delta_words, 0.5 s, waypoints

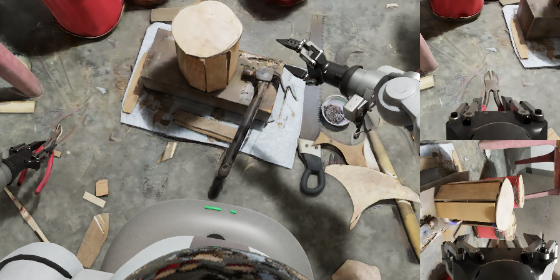R 173 887 430, -72 42 55, -33 -91 26, 95. L -465 1127 262, 25 79 56, 94 -6 -34, 34. Camera 1265, 0 97 24, 100 0 0

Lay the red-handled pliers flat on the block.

R right 0 open 1 L right 142 up 14 away 143 ccw 3 tipright 1 close 34
